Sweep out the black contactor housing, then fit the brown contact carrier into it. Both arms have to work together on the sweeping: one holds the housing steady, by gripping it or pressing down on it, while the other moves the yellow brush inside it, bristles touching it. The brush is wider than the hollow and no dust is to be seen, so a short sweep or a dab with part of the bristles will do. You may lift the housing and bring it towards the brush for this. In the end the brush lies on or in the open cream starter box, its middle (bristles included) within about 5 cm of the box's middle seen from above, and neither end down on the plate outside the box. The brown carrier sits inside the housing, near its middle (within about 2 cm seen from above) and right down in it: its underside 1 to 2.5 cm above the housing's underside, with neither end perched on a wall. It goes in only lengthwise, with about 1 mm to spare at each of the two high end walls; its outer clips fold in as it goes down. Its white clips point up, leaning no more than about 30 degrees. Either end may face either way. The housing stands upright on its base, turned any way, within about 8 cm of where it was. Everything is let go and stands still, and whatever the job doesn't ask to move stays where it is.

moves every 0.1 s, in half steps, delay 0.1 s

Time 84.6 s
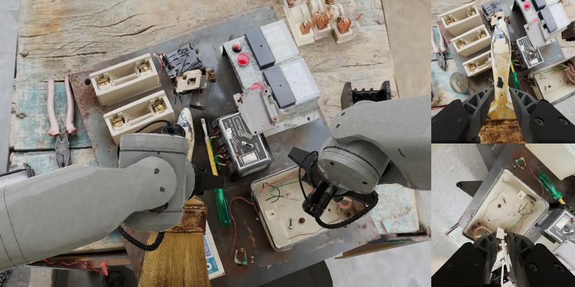C574 R550710291499600499417500556015e600588272 L489696289506598520600495494028e415618243

R512494521500518502490
R514496528500520502490e523514489
R511496523500516502490
R511498523500516502490
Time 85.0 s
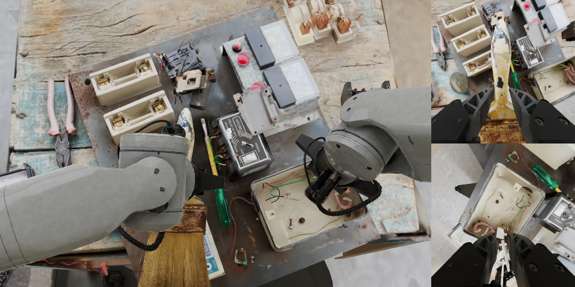C574 R552709294498600498423500564015e602589270 L489696289506598520600495494028e415618243

R515498524500518502490
R514500528500520502490
R513500523500518502490
R513500523500518502490 Le500490498
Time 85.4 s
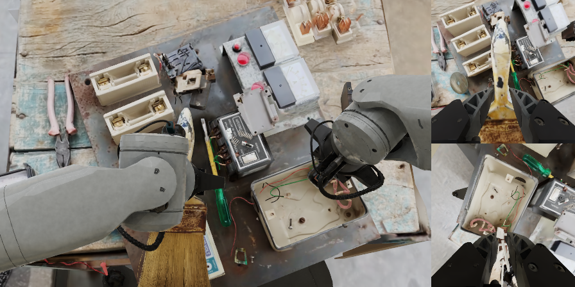C574 R555709299497600498432499573015e605590269 L489696289506598520600495494028e415618243

R515498524498520502490 Le500490498
R514498528500520502490
R513500523500516502490
R514500521500516502490 L511502498
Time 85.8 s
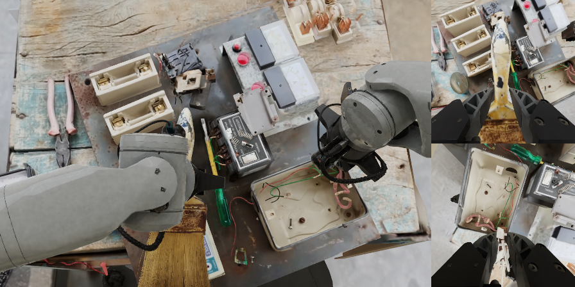C574 R557709304495600498442499582015e606592269 L489696289506598520600495494028e416617244

R513500523498520502490 L523504499
R514498528498520502490 L529506498
R511500523500516502490 L525504499
R511500523500518502490e515518497 L525504499
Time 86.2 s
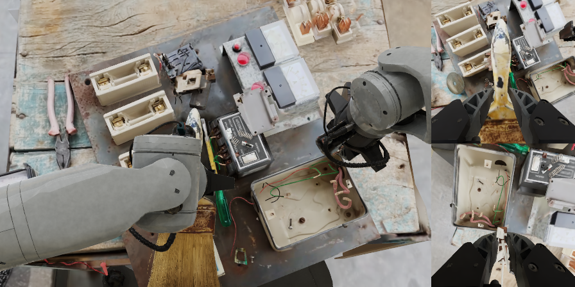C574 R560709309494600498453499588015e607594269 L494696289506598521600495494028e418617246

R513500523499520504490e515520497 L527506500
R513500525499520504490 L529506500
R514500521500516502490 L525506499
R514500521498516502490 L525504499
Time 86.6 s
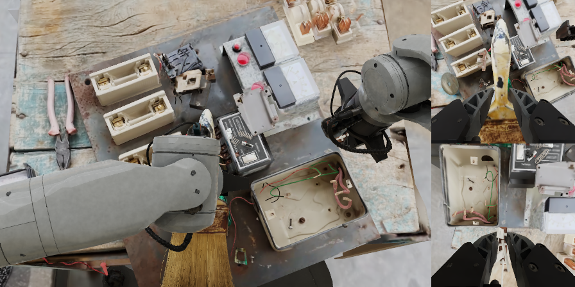C574 R563709314492600499465498594015e609596269 L499697289506598521600495494028e422617250

R513502523498518502490 L525506499
R512502527500520502490 L529506500e519516516
R512502521498516502490 L525506499e515518514
R512502521498514502490 L527506500
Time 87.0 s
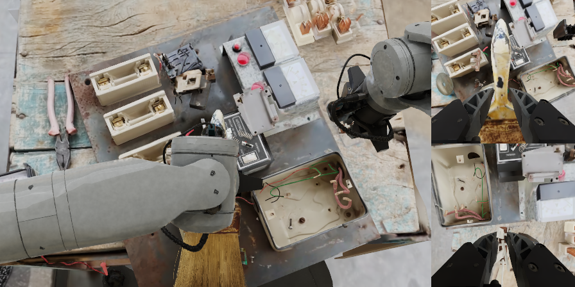C574 R565709318491600499477499597015e610598269 L504698289506598520600495494028e427619253

R513504523500514502490 L526504502
R513506523500514502490 L529504500
R513508523498514502490 L527506500
R513510523498512502490 L527506500
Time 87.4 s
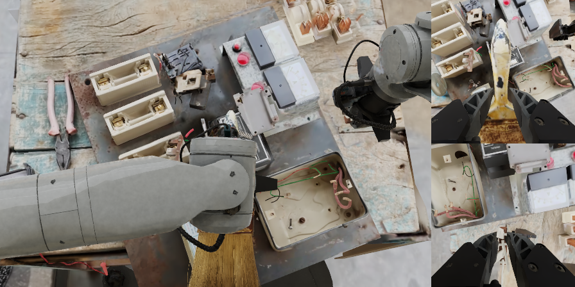C574 R568710323489599499487500599015e610600271 L509699289506598521600495494028e431620256

R514514521500508502490e502520509 L527506500
R512514519500506502490e502520509 L529506500
R512514519498506502490 L529506500
R509512516 L523504499
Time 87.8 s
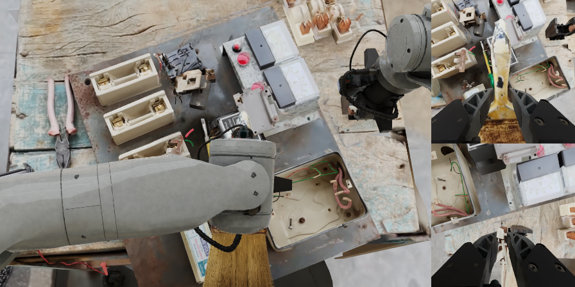C574 R571712328488599499493500600015e610603272 L515700289506598521600495494028e436621258

R509514516500504500490 L523506499e517516508
R510516519 L527506500e521518509
R512518521 L531506501
R512518521 L530506503
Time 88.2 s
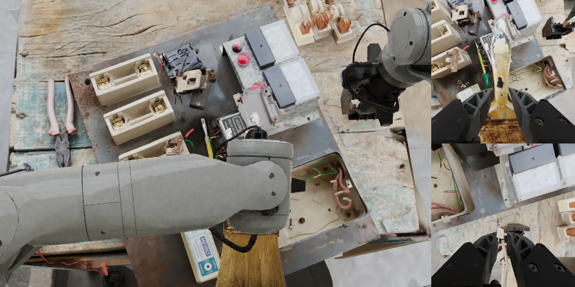C574 R573715332488599499495500600015e608605275 L520701289506598520600495494028e440624260

R512520521 L528506502
R507514514 L518504500
R508514512 L518506500
R508516518 L524506501
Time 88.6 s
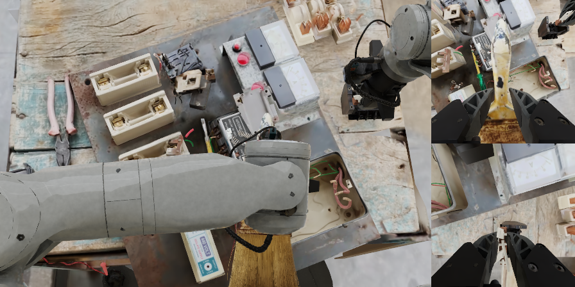C574 R575718335488599499495500600015e606606278 L525702289506598520600495494028e445625262

R512520521 L529508500
R512520519 L526508502
R512520519 L526508502
R509514516 L520508502
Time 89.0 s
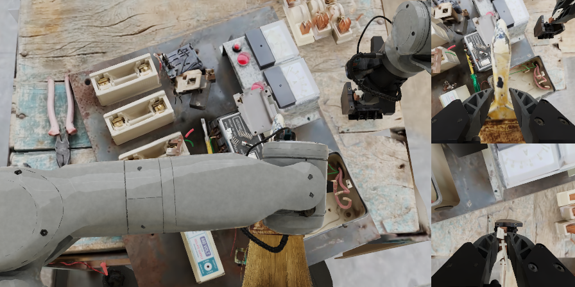C574 R577722339488599499495500600015e604608281 L531703289506598520600495494028e450626263

R505508507 L520512502e518518504
L522516503e520520504
L527516500
L524516503
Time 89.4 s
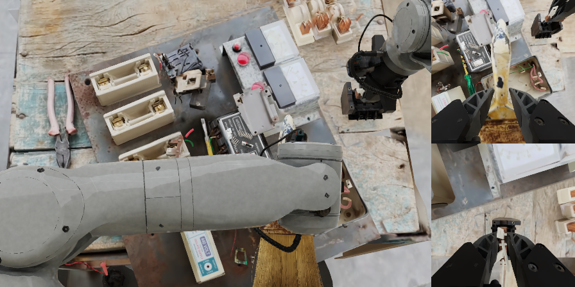C574 R578723340488599499495500600015e603609282 L535705289506598520600495494028e455628264

L521516505
L516512503
L512512503
L512516503
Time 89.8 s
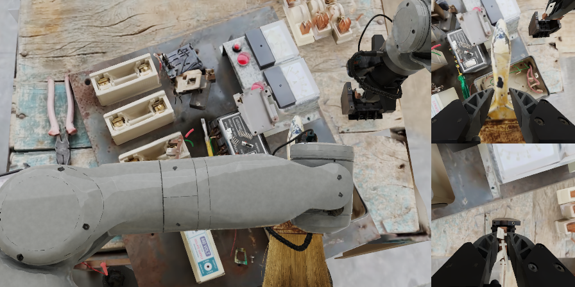C574 R578723340488599499495500600015e603609282 L539707290506598520600495494028e459630264

L512518503
L509516504e506520499
L507514504e504520499
L508514500
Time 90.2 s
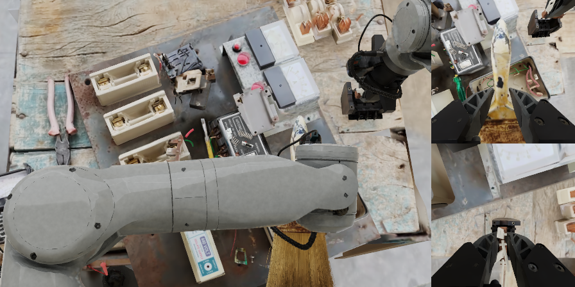C574 R578723340488599499495500600015e603609282 L541710291506598521600495494028e461632265

L508512502
L508510502
L506510501
L506510501
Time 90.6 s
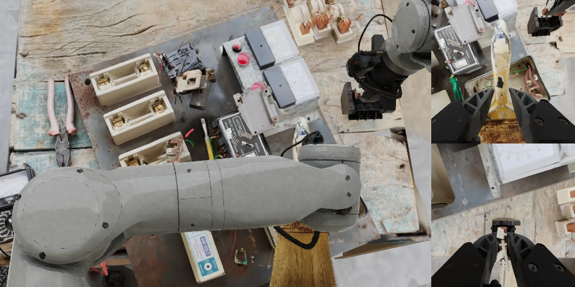C574 R578723340488599499495500600015e603609282 L543712291506598520600495495028e462634265

L506510501
L506510501
L505510503
L503510503
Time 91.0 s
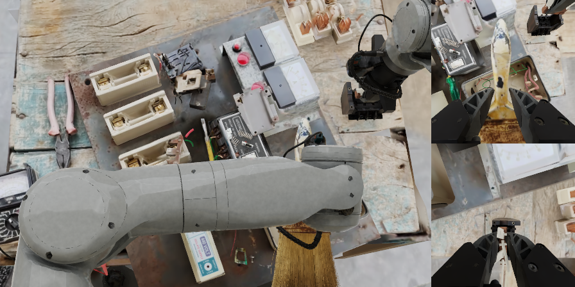C574 R578723340488599499495500600015e603609282 L544713291506598520600495495028e464635264

L504510501
L504510501
L506510501
L505510503
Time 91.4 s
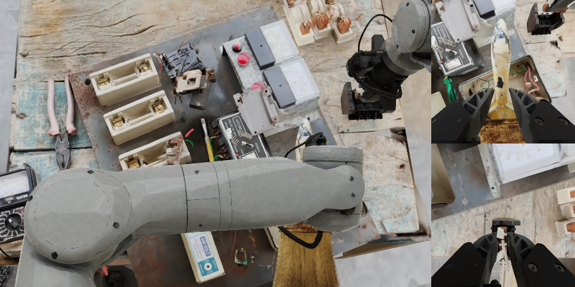C574 R578723340488599499495500600015e603609282 L544715291506598520600495495028e464636264

L502508502
L500504500e496510499
hold
hold
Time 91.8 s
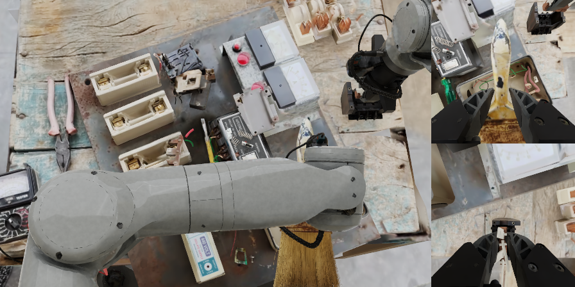C574 R578723340488599499495500600015e603609282 L545716292506598520600495494028e465637264

hold
hold
R500504502500504500490 L500506502
R502510502500508500490 L500512502
R504516501 L500516502
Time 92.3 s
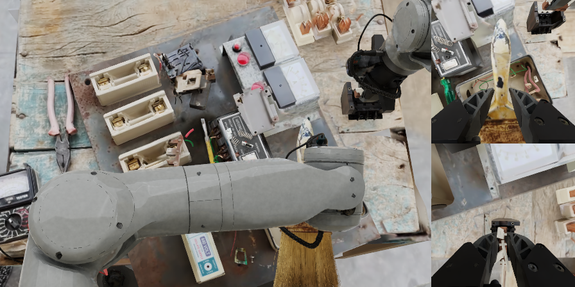C574 R578724341488599500497500600015e603610282 L545717292506598521600495494028e465638264

R502522498 L500516500
R502518498 L500516500
R504514499 L502516500
R504514501499500496490 L502514500
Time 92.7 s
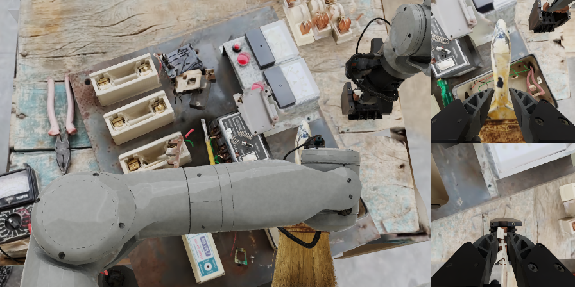C574 R578727341488599500498500600015e602611284 L545720292506598521600495494028e465639264

R502516498500500490490 L502514498
R500516498500500490490 L502510498
R499516496498500491490 L500506498
R498516498500500492490 L501504496
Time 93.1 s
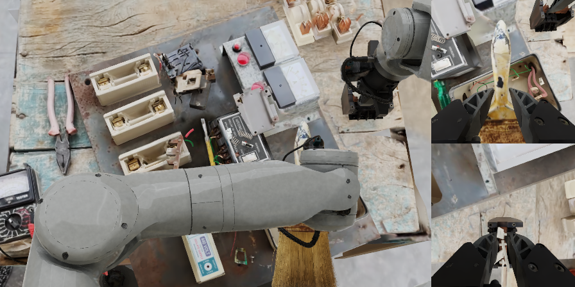C574 R579730341493600500499500600015e599612286 L545721292506598521600495494028e465640264

R500514500500500492490 L501504496
R499510496 L500504498
R500508498 L500504498
R500510500 L500504498
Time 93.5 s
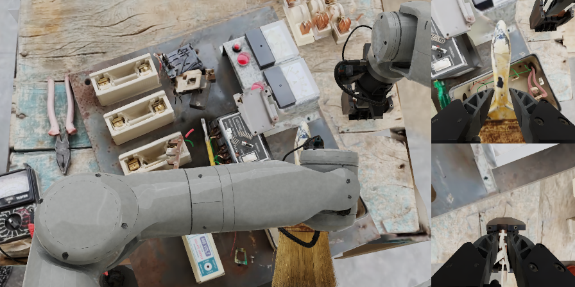C574 R578732341497600500499500600015e597613288 L545721292506598521600495494028e465640264

R500510500 L500504498
R500510498 L501504496
R500510498500500498490 L501504496
R500510500 L500504498
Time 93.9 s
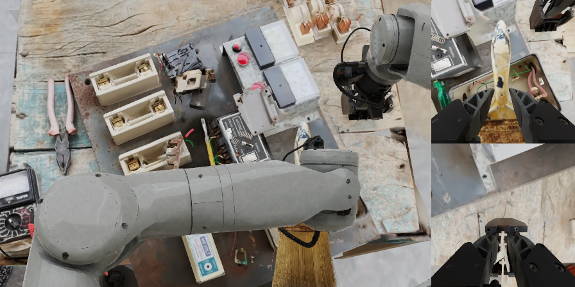C574 R578734341498600500499500600015e596614288 L545721292506598521600495494028e465640264

R500508500 L500504498
R500508498499500504490 L501504496
R500510498500500510490 L501504496
R504510499499500512490 L500504498
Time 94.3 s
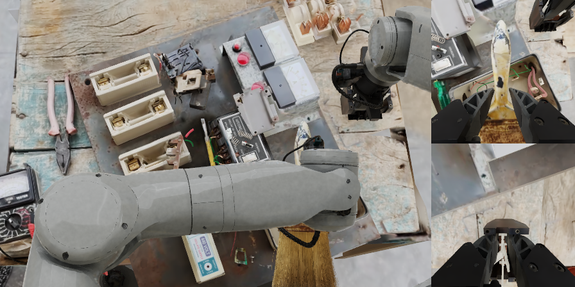C574 R578736341496600500498500600015e596615289 L545721292506598521600495494028e466640264

R506510499500502510490 L500504498
R507506497 L501504496
R505504495 L501504496
R505504495 L501504496
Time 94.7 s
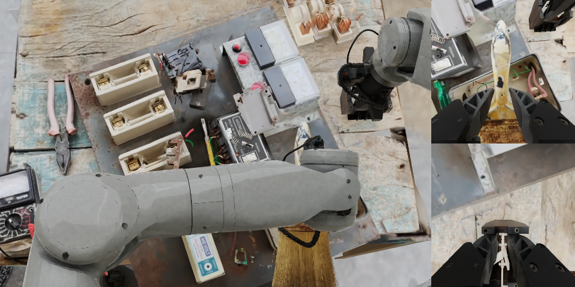C574 R578737341490599500499500600015e598616288 L545721292506598521600495494028e466640264

R505504495 L500504498
R505504495 L500504498
R505504497 L501504496
R503502497 L501504496
R503502497 L501504496
L500504498
L500504498
L501504496
L501504496
L501504496
R502500498498500500514 L500504498498502500517
R502500498498500500508 L500504498498502500517
R500500500500500500505 L500504498498500500514
R497498503
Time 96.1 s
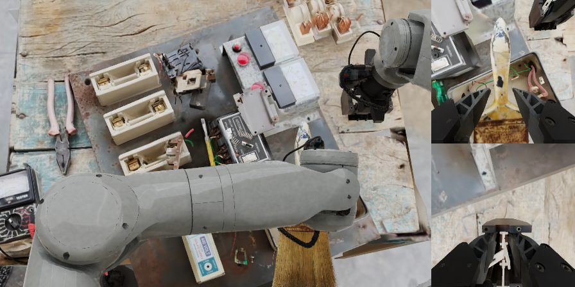C574 R579738340491600499499501600023e598617288 L545722292506598520600495493042e466640264

R497498503
R497498503
R497498503
R498490502 L498486498
R498480502 L497474495
R500476502 L497468497
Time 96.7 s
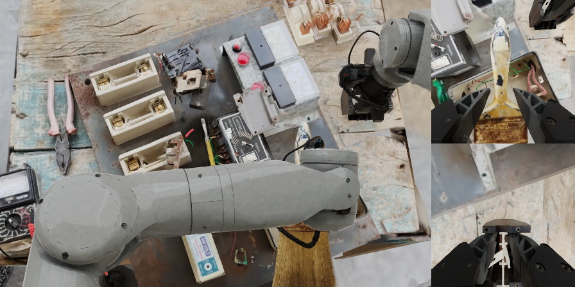C574 R578736341490600500499500600023e599616287 L545721291506598519600495494043e465639264

R500478502 L497470497
R500476500 L494470499502500500514
R500472500 L492470500502500500514
R500468500 L492470500502500500509
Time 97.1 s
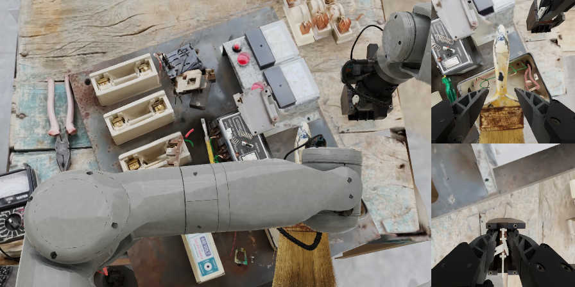C574 R578732341490600500499500600023e600613286 L544715290506598520600495494052e464637264

R500468500 L492470500
R500468502 L490468500
R500472502 L491472502
R500474502500500500540 L491472502500500500521
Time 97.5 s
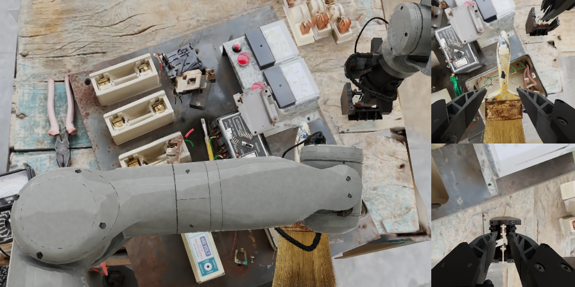C574 R578726341490600500499500600023e602610284 L543709290506598520600495494057e462634264

R500472500500500500540 L489470502500500500521
R500470500500500500528 L489468502502500500512
R500470500500500500508 L489470502
R500472502 L489470502
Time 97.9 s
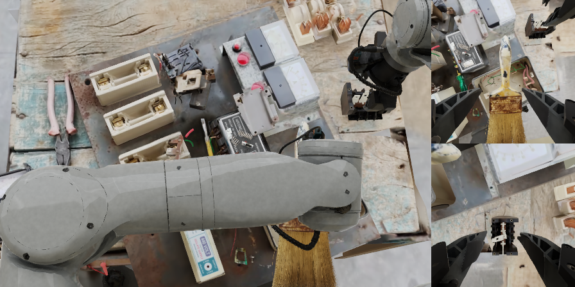C574 R578720341490600499499501600062e603608282 L541704290506598520600495494077e460632265

R500470502 L487470501
R500472500e516496485 L489470502e488472499
R500482500e513500489 L493482503e492478498
R496492501 L497492505
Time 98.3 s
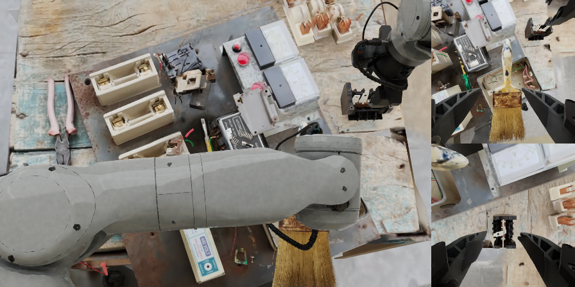C574 R579715341491600499499501600063e604606280 L539699289506598520600495494077e458629264

hold
hold
hold
hold
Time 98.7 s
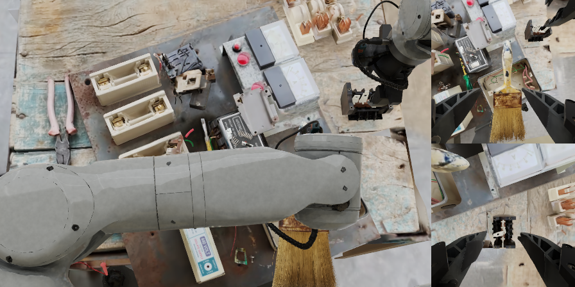C574 R579715341491600499499500600063e605606279 L539698290506598520600495494077e458628264

hold
hold
hold
hold
